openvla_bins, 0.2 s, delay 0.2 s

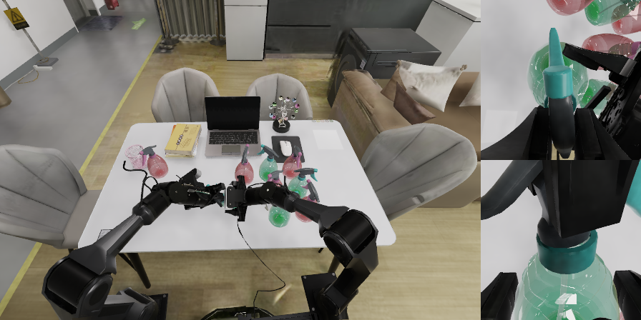R -43 149 838, -66 21 72, -1 -96 27, 68. L -82 132 771, 51 21 83, 79 -49 -37, 14. Camera 864, 0 -66 -75

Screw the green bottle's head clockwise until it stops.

128 127 129 128 128 129 141 128 127 127 128 128 125 109
